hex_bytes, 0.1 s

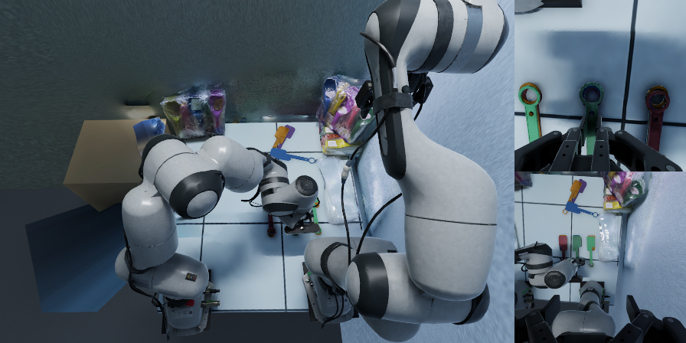R 293 569 463, 0 100 0, 100 0 7, 90. L 137 1156 402, -1 100 2, -100 -1 -8, 16. Camera 1183, -1 88 48, 100 1 0

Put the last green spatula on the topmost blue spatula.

800800800800800800000800800800800800800FFF
